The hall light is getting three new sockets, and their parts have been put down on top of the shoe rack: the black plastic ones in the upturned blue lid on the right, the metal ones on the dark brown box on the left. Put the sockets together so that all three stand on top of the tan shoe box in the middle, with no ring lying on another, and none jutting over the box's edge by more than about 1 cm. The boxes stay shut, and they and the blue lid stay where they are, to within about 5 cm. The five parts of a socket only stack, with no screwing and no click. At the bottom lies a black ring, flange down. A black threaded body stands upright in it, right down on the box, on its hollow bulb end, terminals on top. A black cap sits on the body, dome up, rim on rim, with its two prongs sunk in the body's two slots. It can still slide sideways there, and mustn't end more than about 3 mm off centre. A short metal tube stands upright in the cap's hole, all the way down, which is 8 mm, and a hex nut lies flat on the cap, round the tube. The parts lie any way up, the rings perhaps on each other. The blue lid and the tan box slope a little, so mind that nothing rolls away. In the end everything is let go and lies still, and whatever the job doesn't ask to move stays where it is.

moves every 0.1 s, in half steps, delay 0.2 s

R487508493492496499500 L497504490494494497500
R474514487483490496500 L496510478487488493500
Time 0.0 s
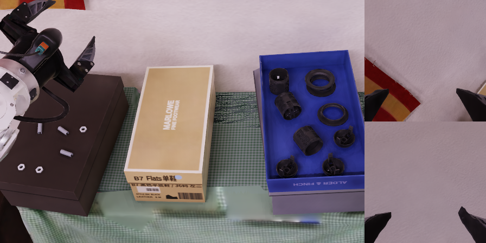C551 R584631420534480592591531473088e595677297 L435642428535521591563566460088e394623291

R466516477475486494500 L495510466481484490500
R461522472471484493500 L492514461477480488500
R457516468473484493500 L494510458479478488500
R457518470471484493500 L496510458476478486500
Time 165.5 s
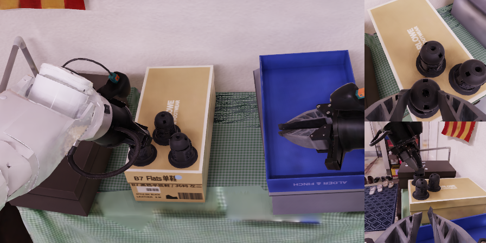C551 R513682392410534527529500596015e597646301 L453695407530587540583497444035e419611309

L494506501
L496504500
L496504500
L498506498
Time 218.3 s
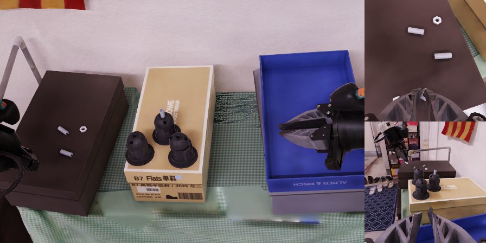C551 R513682392410534527529500596015e597646301 L402702402522591536586500449011e408619306

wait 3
L527486505504500498490
L553474511508500495490
L570466515509502493490
L572466515509502493490
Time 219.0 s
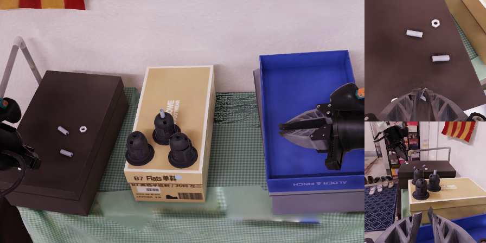C551 R513682392410534527529500596015e597646301 L406700403523589539586500449011e408618305

L572468513509502493490
L545480507506502495490
L545484507506500495490
L560482512508500495490
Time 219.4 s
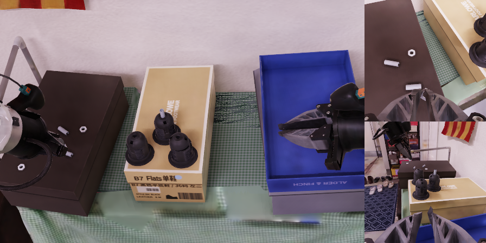C551 R513682392410534527529500596015e597646301 L419694405527586543586499448011e408614303

L576478512509502493490
L549484509506502495490
L549488507506502495490
L562488512510500495490
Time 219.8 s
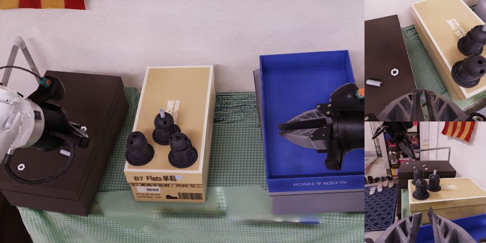C551 R513682392410534527529500596015e597646301 L430691407530583547586498449011e409612302

L578486512509502493490
L551490507506502495490
L549496507506502495490
L557500510508500495490
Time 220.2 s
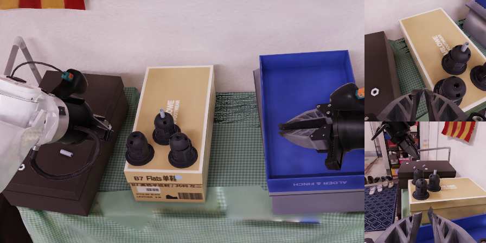C551 R513682392410534527529500596015e597646301 L441688410533579552586498448011e411611302

L561500508508502495490
L549502505506502495490
L528502503
L524504504
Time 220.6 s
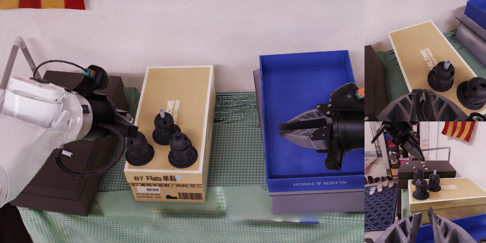C551 R513682392410534527529500596015e597646301 L451688412535575556586498448011e412611304

L527504505502500498490
L526504503504502498490e497508506
L520504502e494508505
L516504502502500496490
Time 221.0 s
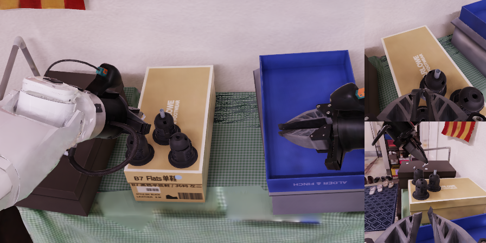C551 R513682392410534527529500596015e597646301 L456688412536574557585498448011e413611305

L514504503
L514504501
L516504502502500498490
L514502501
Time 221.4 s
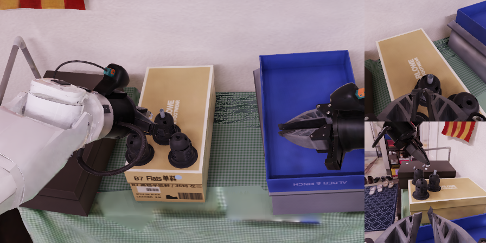C551 R513682392410534527529500596015e597646301 L458688413537573558585497448011e413612305

L506504499
hold
hold
hold
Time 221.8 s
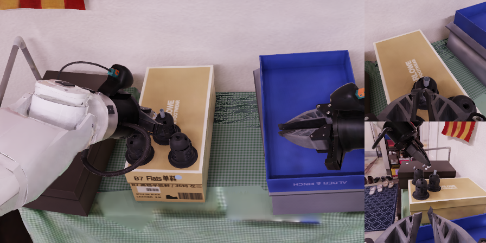C551 R513682392410534527529500596015e597646301 L460688413538572558585497448011e414613306

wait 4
L505500508
L510500515
L512504517
L512506515
L507506507
L504504504
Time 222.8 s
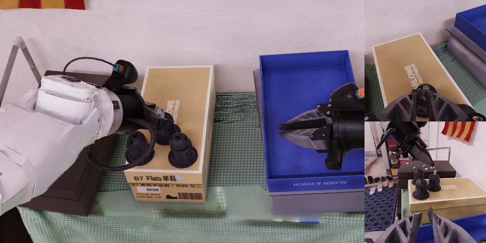C551 R513682392410534527529500596015e597646301 L462689416538572558585497448011e415613308

L502504504
L502504504
L502506502
L502504502
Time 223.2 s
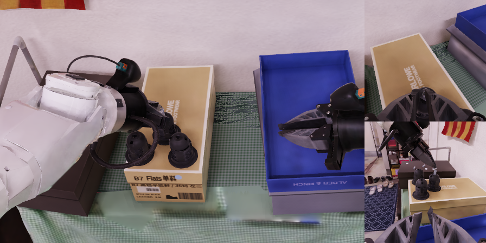C551 R513682392410534527529500596015e597646301 L463690417538572558585497448011e417614309

L502502502
L502502502
L504502502
hold
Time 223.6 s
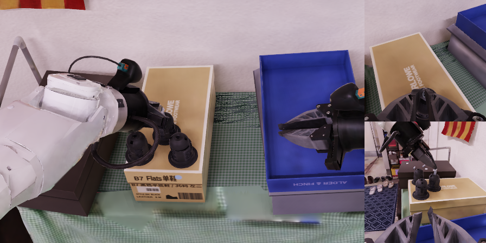C551 R513682392410534527529500596015e597646301 L463690418538572558585497448011e417614310

L502502502
L500502502494500503490
L500502500492500505490
L502502500491500507490
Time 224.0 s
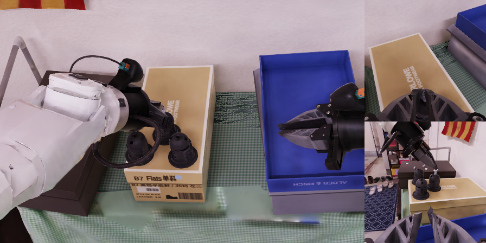C551 R513682392410534527529500596015e597646301 L463690418538573557585497448011e418614311

L502504500489500507490
L502504502489502507490
L500504500489502507490
L500506500487500509490
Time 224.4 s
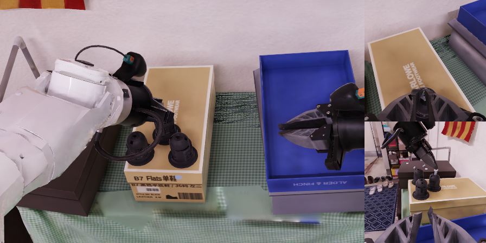C551 R513682392410534527529500596015e597646301 L463690418534579552585497448011e422614313

L500506500485500510490
L500506500485502510490
L498506500487500509490
L498508498487500509490
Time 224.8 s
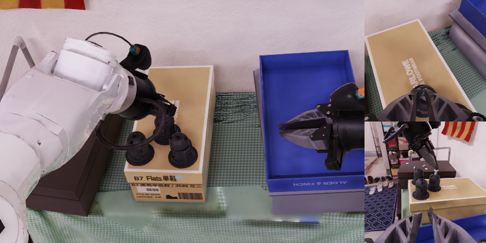C551 R513682392410534527529500596015e597646301 L464690418530585543585497448011e428615316

L498508498485500510490
L496508498485500510490
L498508498485500512490
L498504500493500507490e535506510
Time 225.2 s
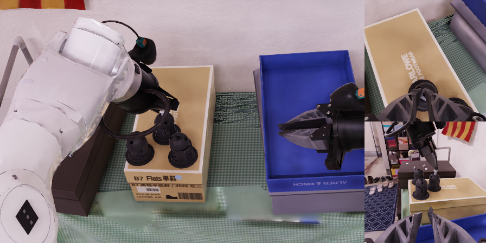C551 R513682392410534527529500596015e597646301 L464691418524591534585497448011e435617319

L500502502e521498504
L494502501
hold
hold
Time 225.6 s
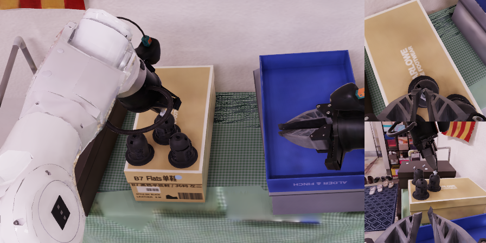C551 R513682392410534527529500596015e597646301 L463692418522593531585497448011e439618321

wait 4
L498502500
L498504500
L500506498
L500508498
L498510498e514496501
L498508500e516496500
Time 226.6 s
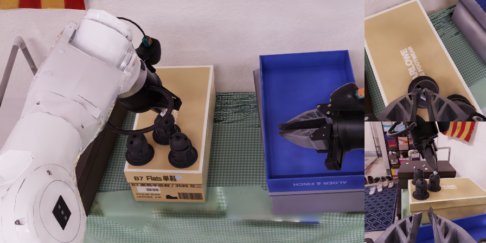C551 R513682392410534527529500596015e597646301 L463693417522593531585498448011e440618321

L498504498500500502514
L502500500500502500513
L498500500500500502509
hold
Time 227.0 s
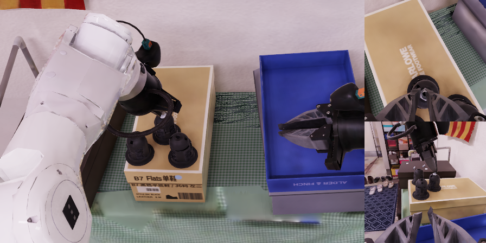C551 R513682392410534527529500596015e597646301 L463694417522593531585497448022e441618321

hold
hold
L498490498
L497480494
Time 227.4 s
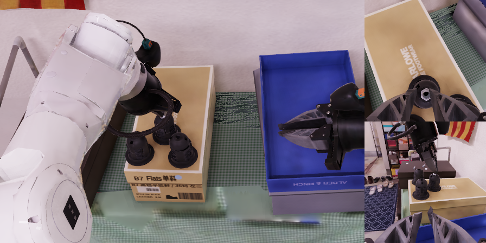C551 R513682392410534527529500596015e597646301 L463694418521593531585498448022e441617321

L491466493500498500500
L487458491500496500500
L476468496504484500493
L466482499506476499493e502468478
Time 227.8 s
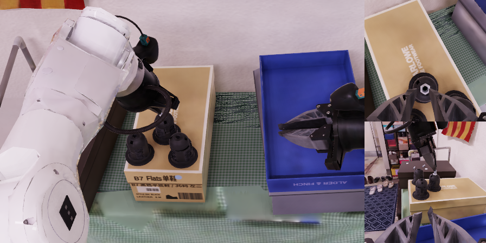C551 R513682392410534527529500596015e597646301 L462689416521593531586498449022e441614319

L460498498504470502500e506472481
L454506503507466505500
L462512500506466501500
L458512500504464502500
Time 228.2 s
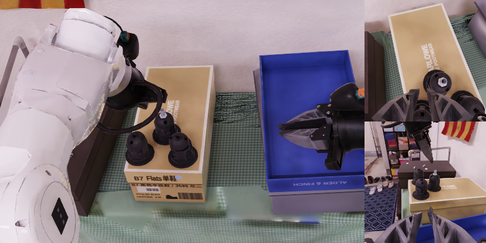C551 R513682392410534527529500596015e597646301 L454687417512591539595500469017e441610316

L456510503504464504500
L456512504506466503500
L460512502506466503500
L458512500506464503500
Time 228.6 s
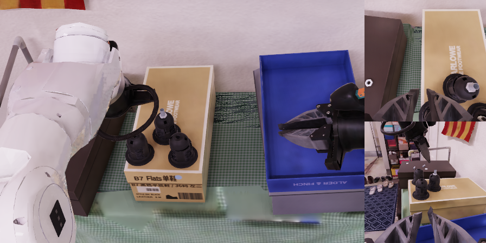C551 R513682392410534527529500596015e597646301 L445690418500590545600502496017e440608315

L460512502506466503500e424526502
L464516502506466495500
L462522502505464493500
L460522500504462498500e443552512
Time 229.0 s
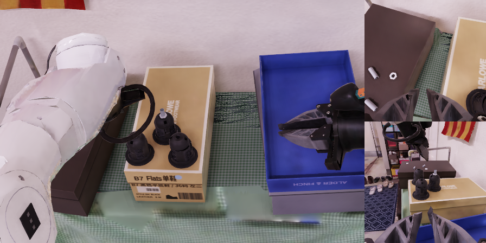C551 R513682392410534527529500596015e597646301 L436691419485587548597505522017e433611315

L462520500504464498500
L460520502506464497500
L458520502506464499500
L462520502504466500500
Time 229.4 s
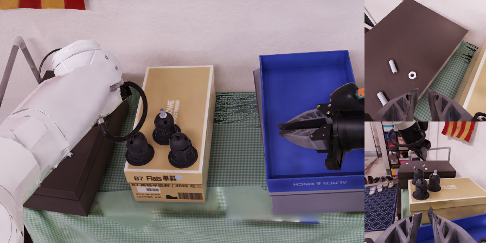C551 R513682392410534527529500596015e597646301 L427694419472584546588503548017e424619317

L476514500502478500500
L482512500502484498500
L478510500502482500500e487532507
L476510500502482500500e487536509
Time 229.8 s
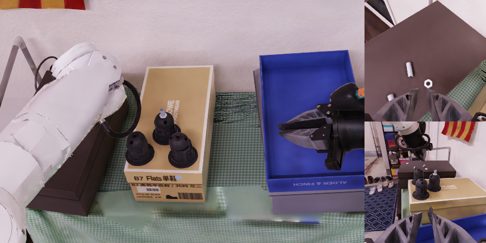C551 R513682392410534527529500596015e597646301 L422696420464583542578502562017e422625319

L484514500502484498500
L488510499502490500500
L490506499502492500500
L490506499502490500500e492528505
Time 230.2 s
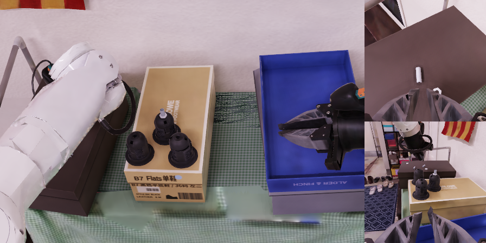C551 R513682392410534527529500596015e597646301 L418698420459582540571501571017e421630321

L486508499500486500500e493534509
L488514499500488496500
L492508499500494498500
hold
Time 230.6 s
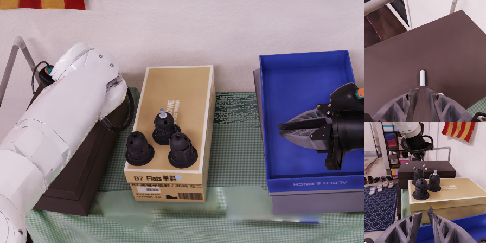C551 R513682392410534527529500596015e597646301 L415698420457582538565500576017e421633322

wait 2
L494512501
L490524505
L485532508
L483534510e497538506
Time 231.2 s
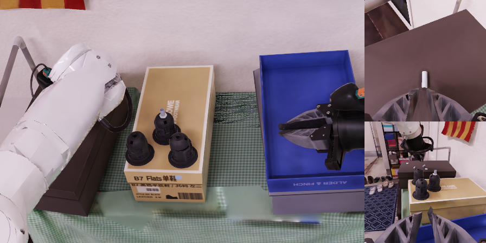C551 R513682392410534527529500596015e597646301 L415700420457582537565499576016e421636322

L487530509e497540506
L490532505
L488522503
L494512503
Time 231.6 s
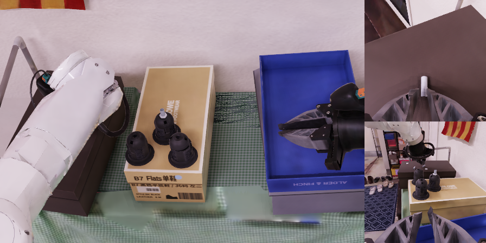C551 R513682392410534527529500596015e597646301 L412706422456582537565500576016e421640323

L500506502
L502504502e498512502
L502504500500500500484
L500506498500500500484
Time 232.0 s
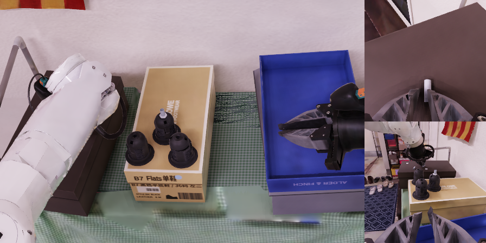C551 R513682392410534527529500596015e597646301 L411707423456582538565500576016e421642324

L496504498500500500495
L498504498498500500495
L498502498498500500494
L498498498
